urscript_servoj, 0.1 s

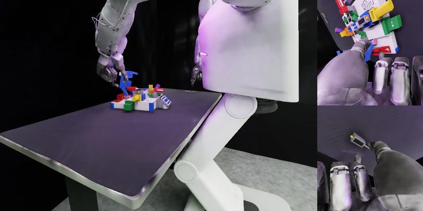R joints 127 -26 -109 106 20 -38 -3, 350 -476 65, 11 11 -99, -22 97 8, 32, tips -40 -74 200, -36 -113 198, -18 -75 99, 1 -78 90, 19 -87 80. L joints 106 -45 -31 80 -39 20 -25, 514 168 141, -28 -49 -83, 83 32 -47, 35, tips -46 74 198, -44 118 199, -17 75 101, 3 76 93, 21 82 84. Camera -30 775 243, 47 -85 -26, -88 -48 0
servoj([2.2248, -0.4498, -1.8940, 1.8536, 0.3521, -0.6685, -0.0479]) # right
rq_move(169) # right
set_thumb([-0.040, -0.074, 0.200]) # right
set_index([-0.036, -0.113, 0.198]) # right
set_middle([-0.018, -0.075, 0.099]) # right
set_ring([0.001, -0.078, 0.090]) # right
set_little([0.019, -0.087, 0.080]) # right
servoj([1.8505, -0.7822, -0.5412, 1.3953, -0.6846, 0.3417, -0.4304]) # left
rq_move(161) # left
set_thumb([-0.046, 0.074, 0.198]) # left
set_index([-0.044, 0.118, 0.199]) # left
set_middle([-0.017, 0.075, 0.101]) # left
set_ring([0.003, 0.076, 0.093]) # left
set_little([0.021, 0.082, 0.084]) # left

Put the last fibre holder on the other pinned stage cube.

servoj([2.0912, -0.3828, -1.8747, 1.7790, 0.4393, -0.7130, -0.0631]) # right
rq_move(161) # right
set_thumb([-0.039, -0.075, 0.199]) # right
set_index([-0.036, -0.112, 0.198]) # right
rq_move(157) # left
set_thumb([-0.046, 0.075, 0.198]) # left
set_index([-0.043, 0.118, 0.198]) # left
